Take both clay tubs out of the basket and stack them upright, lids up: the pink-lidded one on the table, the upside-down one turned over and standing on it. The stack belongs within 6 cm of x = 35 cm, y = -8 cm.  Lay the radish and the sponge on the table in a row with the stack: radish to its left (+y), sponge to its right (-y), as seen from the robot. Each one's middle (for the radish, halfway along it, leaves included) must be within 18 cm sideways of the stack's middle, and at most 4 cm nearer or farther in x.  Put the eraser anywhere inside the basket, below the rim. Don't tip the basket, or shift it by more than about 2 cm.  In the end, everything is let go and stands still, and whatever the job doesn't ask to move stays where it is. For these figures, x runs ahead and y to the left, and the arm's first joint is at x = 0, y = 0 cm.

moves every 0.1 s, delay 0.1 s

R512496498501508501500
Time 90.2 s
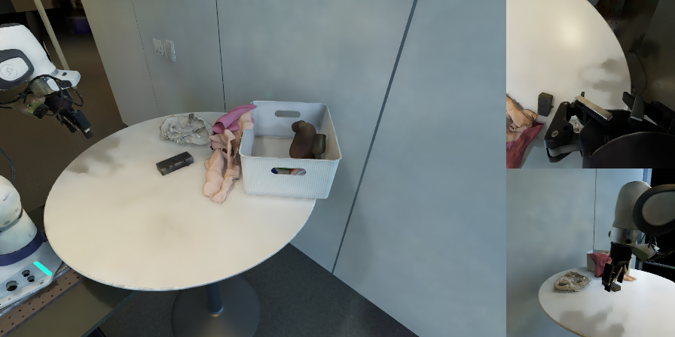C538 R356624454512599512415504552087e302547336

R525492496502516502500
R537487494502523502500
R543484493503526503500
R545482493502527503500
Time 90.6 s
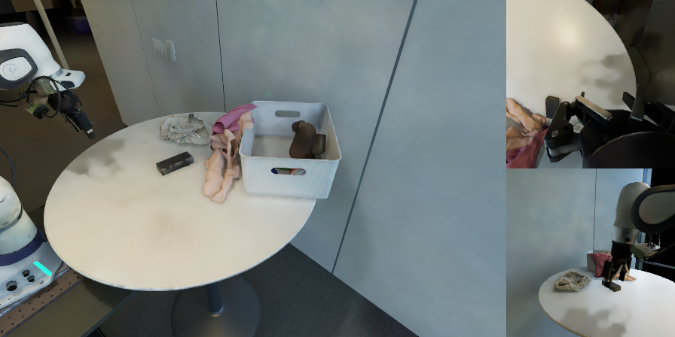C538 R362622452513598512423502564087e300547338

R545482492502528503500
R544483492501528504500
R544483491501528504500
R544483491501528504500
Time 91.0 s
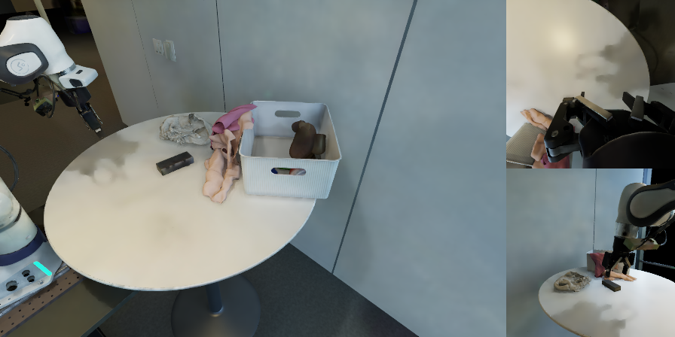C538 R375618451513598513443497582087e297545344

R544483491501528504500
R543484491500528504500
R543485491500528504500
R544485491500528504500
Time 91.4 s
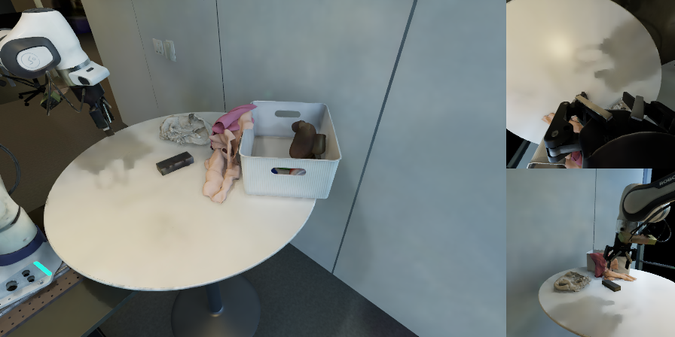C538 R387614448514598512468493594087e297542352

R545486491501528504500
R545486491501528504500
R545487490501528504500
R545487491501528504500
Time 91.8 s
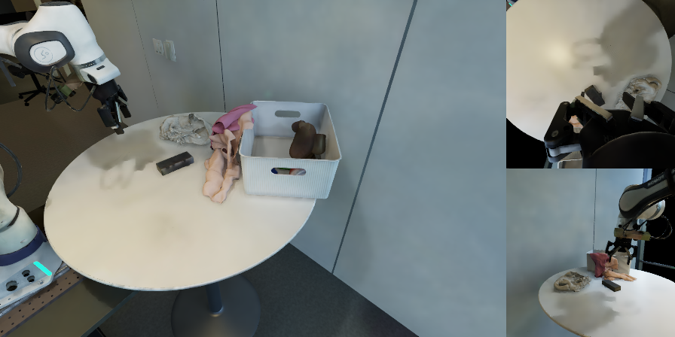C538 R400611446514598512495489599087e301538360

R545488491501528504500
R545488491501528504500
R545488491501528504500
R545489491501528504500
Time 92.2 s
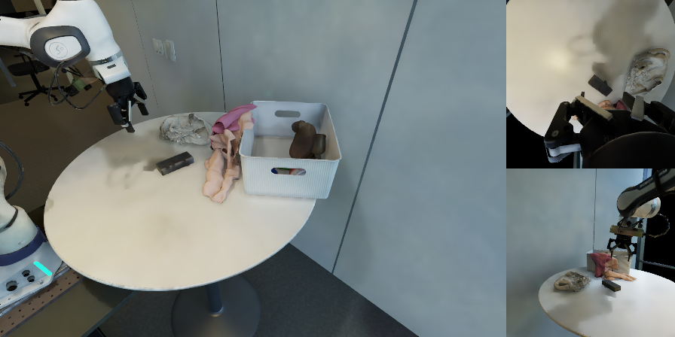C538 R413608444514598511523486596087e306535367

R545489491501528504500
R545489491501528504500
R545490491501528504500
R545491491501528504500
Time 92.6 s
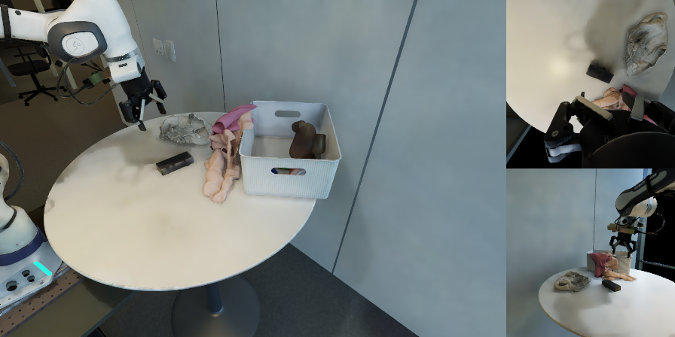C538 R426605442515598510549484586087e314532373

R545492491501528504500
R545493491501528504500
R545493491501528504500
R545494492501528504500
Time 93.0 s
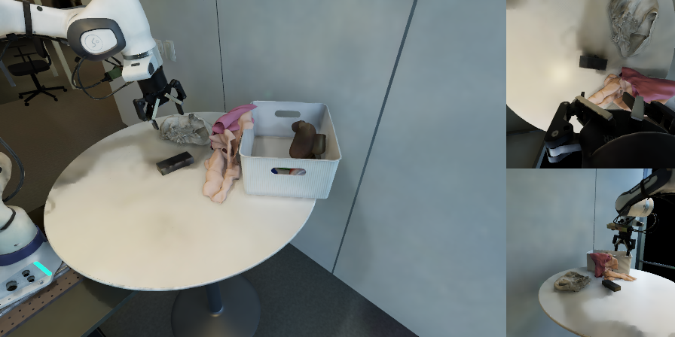C538 R439604439515598509571483569087e323531377

R545494492501528504500
R545495492502528504500
R545496492502528504500
R545497492502528504500
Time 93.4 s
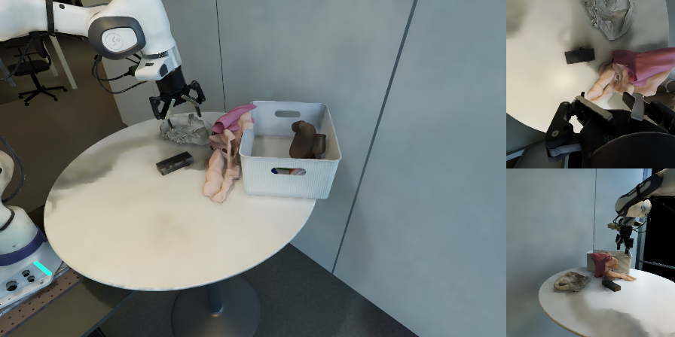C538 R452603437515599508587483546087e333531380

R545498492501528504500
R545499492502528504500
R546499492502528504500
R546500492502528503500
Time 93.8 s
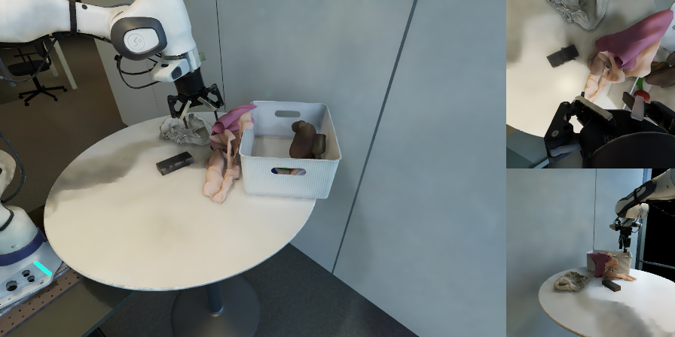C538 R464603434515599507597484520087e344532383

R546500491502529503500
R546501491502529503500
R546501491502528503500
R546501491502528503500
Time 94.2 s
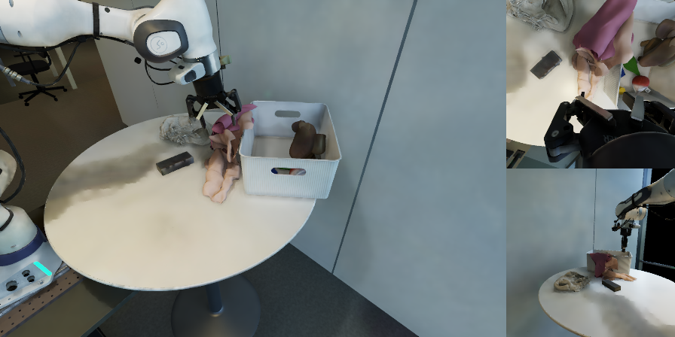C538 R477604432515599506599485491087e355535385

R547502491502528503500
R547502491502528503500
R547502491502528503500
R545501492502527503500
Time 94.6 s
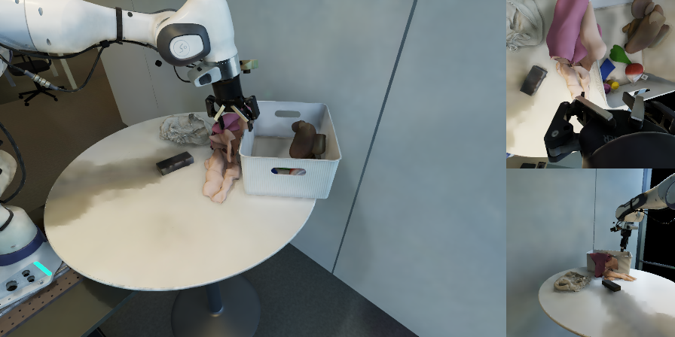C538 R490606430515599505593488464087e366540386

R540500494502524503500
R534500496501520502500
R524498498500514502500
R519497499500512502500
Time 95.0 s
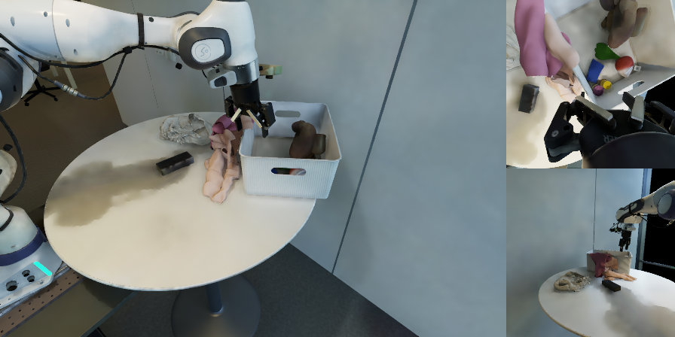C538 R501608427514599505583491444087e376546388

R516496499500511501500
R515496498500510501500
R513497498500509501500
R511498498500508501500
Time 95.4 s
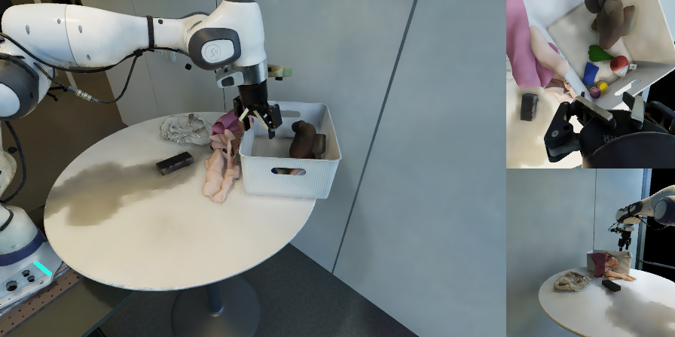C538 R506608427514599505577492436087e381550389

R511498499500508501500
R510498499500508501500
R508498499499507501500
R505497500499505501500
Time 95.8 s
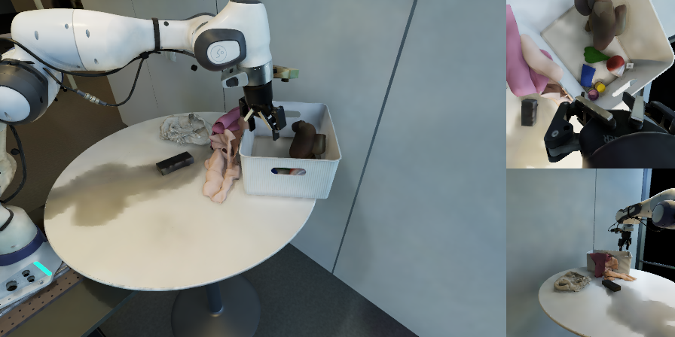C538 R509608426514599505573493432087e384552390

R503497500499503501500
R501496500
R500496500
R499496499
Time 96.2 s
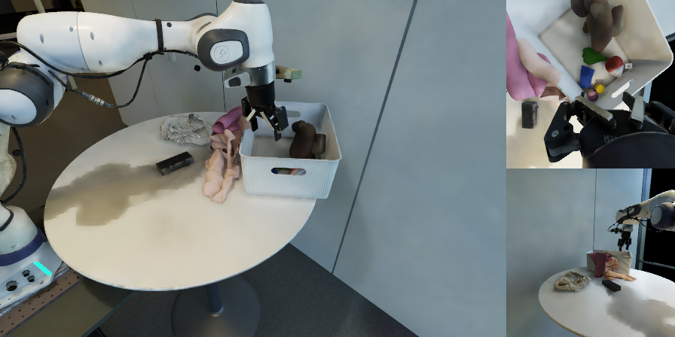C538 R510608426514599504571493430087e386554390

R499497499
R498497499
R498497499
R498497499
R498497499
R498497499
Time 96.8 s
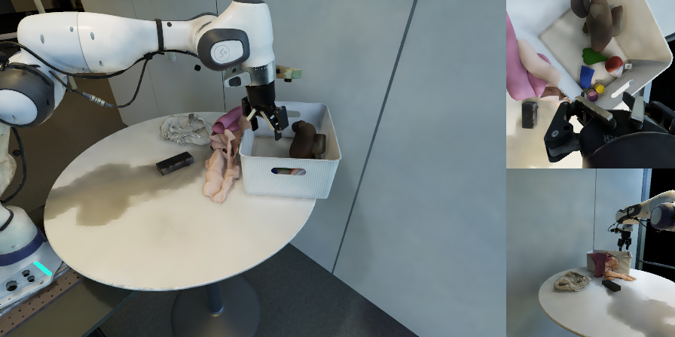C538 R510608426514599504571493430087e386554390

R499498500
hold
hold
hold
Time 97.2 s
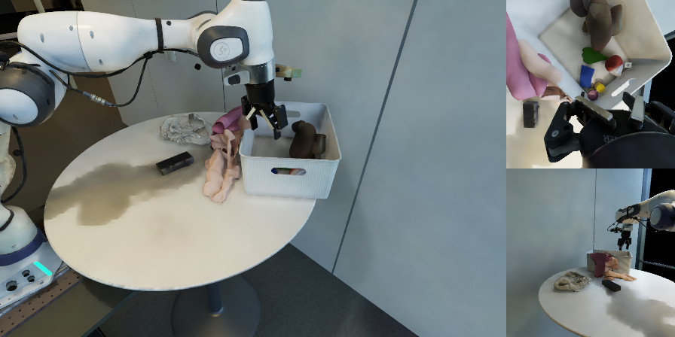C538 R510607426514599503570493429087e386554391

hold
hold
hold
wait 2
R505514499499499501462
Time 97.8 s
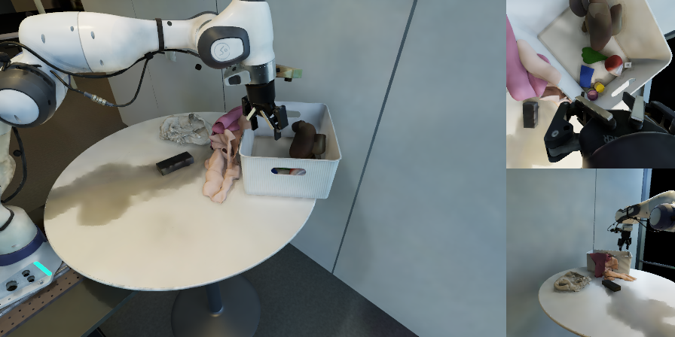C538 R510607426513599503570493429087e387555391

R509527498499498502462
R510529498498497502465
R511532497498496503475
R511529496498495502486
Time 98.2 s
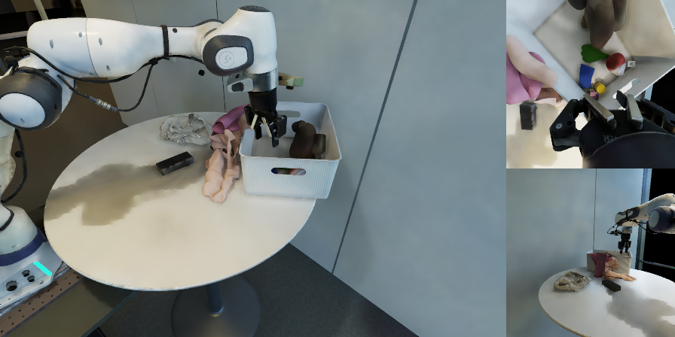C538 R511614426511599502570494429059e389557391

R510525495498494502500
R508518495498495501500
R506514495498495502500
R504510495498495502500
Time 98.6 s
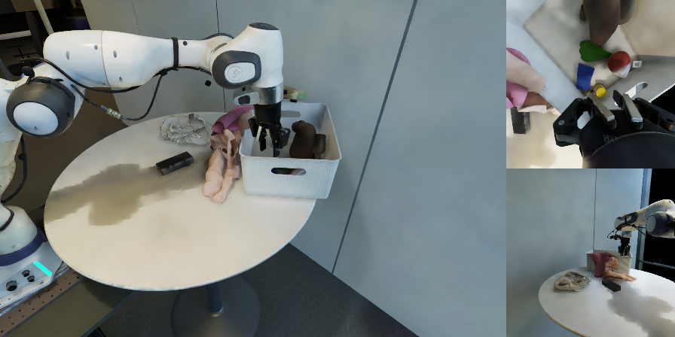C538 R513622425508600501572495430050e392561392

R503509495498495502500
R503509496498495502500
R502509496498495502500
R502509495498495502500
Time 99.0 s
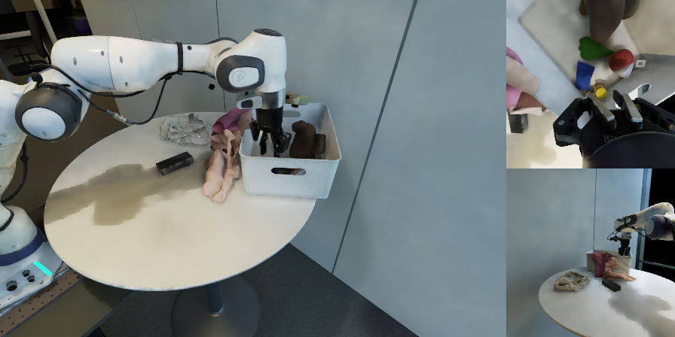C538 R513625425505600500573496432050e394564393

R502509495498495502500
R502506495499496501500
R503503496499496500500
R502501496499496500500
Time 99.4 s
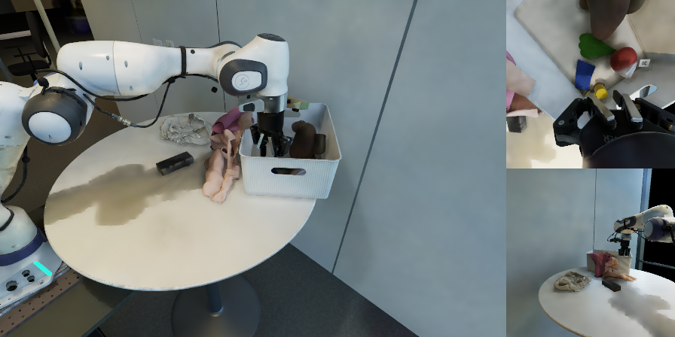C538 R513628424503600499574497432050e396566393

R502499497499496500500
R501499497499497500500
R502499497499497500500
R502500497499497500500
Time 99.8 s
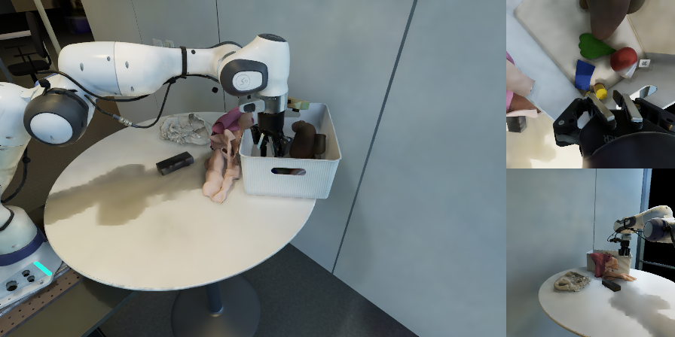C538 R513628424503600499574497433050e396567393

R502500496500497500500
R501501496500497499500e498499502
R501501496500497499500e498498502
R500500499500497500500
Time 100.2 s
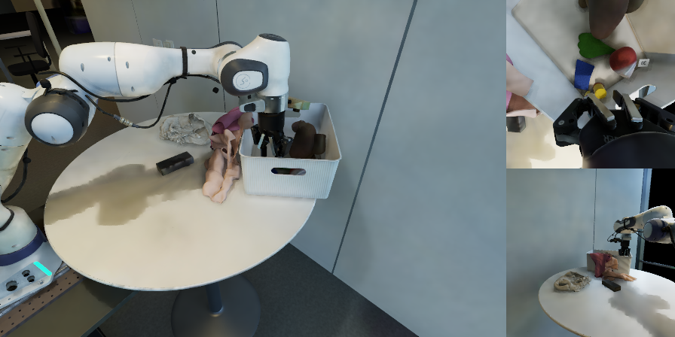C538 R514628423503600498574496432050e396567394

R500500501501496500500
R500500501502496500500
R500501500502497500500
R500501499502497500500
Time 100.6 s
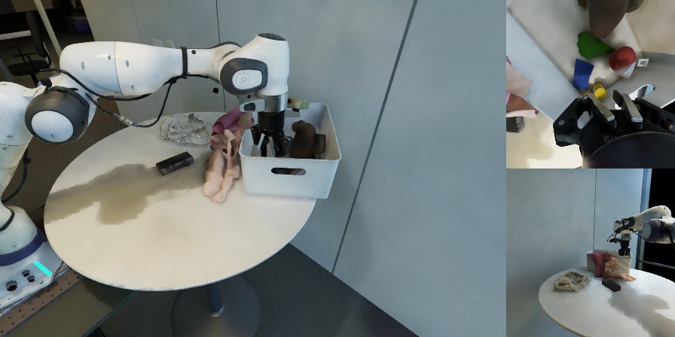C538 R514628423503600496574495433050e396567395

R500501500502497500500
R500501500502497500500
R500501501502497500500
R500515499501497500500
R501527499499497499500
R501528498499497499500
R502531498498497498500
R501528497498497498500
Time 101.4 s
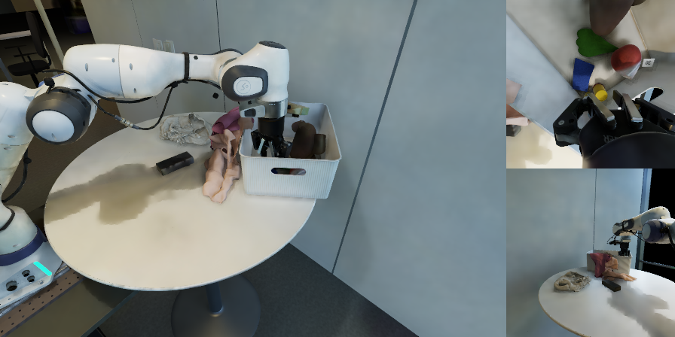C538 R514633423502600495574495433050e396568395

R501525496498497497500
R500522495497498498500
R499519494497498498500
R499515495497498498500
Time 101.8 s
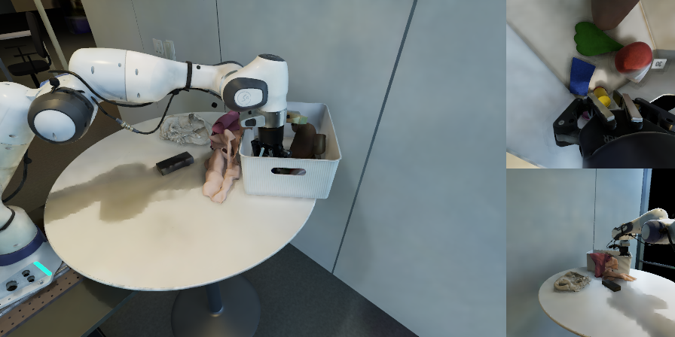C538 R514641423503600493575493434050e396568396

R500513496498499498500
R500510496
R499508494496499501500
R497507492494499503500e503509509
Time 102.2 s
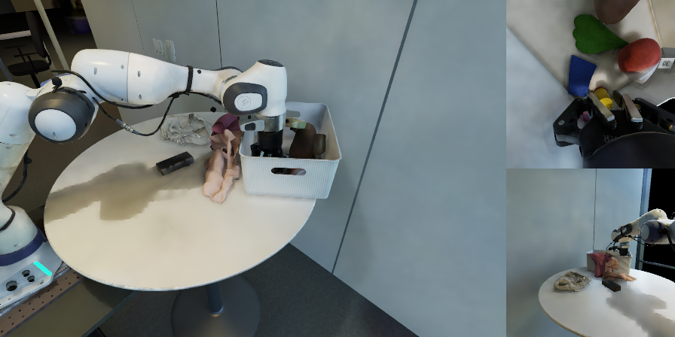C538 R514644422503600491575492435050e396568397

R495506491492499505500
R497504495493499504500
R500503499496499503500
R502502499
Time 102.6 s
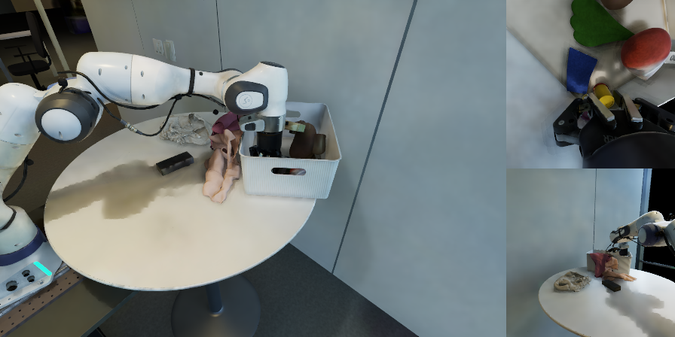C538 R512645421499599483576490435050e397571399

R503501497
R502501496
R502500496500499500460
R501500497501499500460
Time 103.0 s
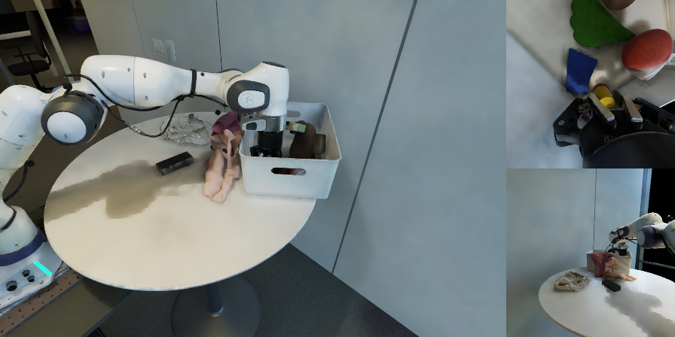C538 R512645421498598482576490435049e398573400

R500500497501499500460
R500501498501499500462
R500501498501499500462
R500501498501499500462
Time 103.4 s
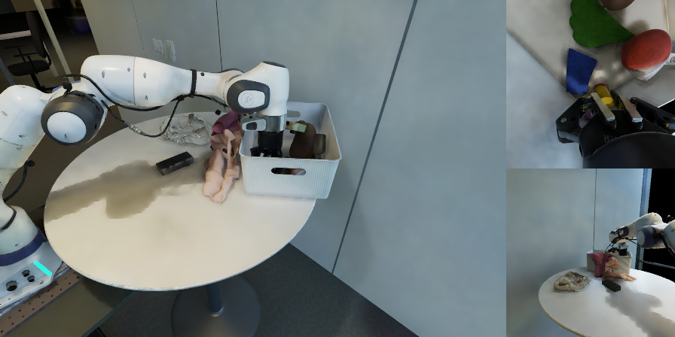C538 R512645421498598482576490435038e398573400

R500501498
R500501498
R500501498
R500501498
R500501498
R500501498
R500501498
R500501498
R499502499
R499502500
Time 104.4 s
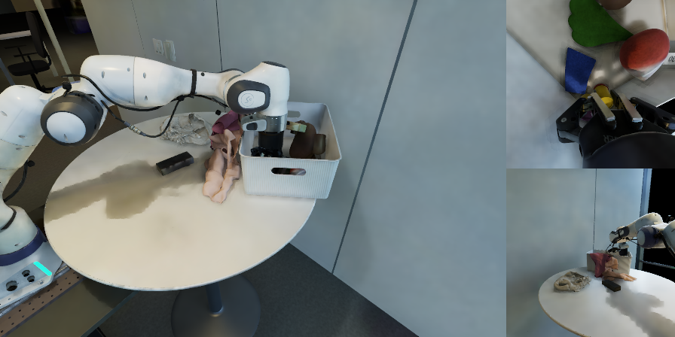C538 R513645420499598482576489436037e398573400

R498502501
R498502502
R498502502
R498502502
R498502502
R498502502
R498502502
R502488506506500498490
R507475510511500495490
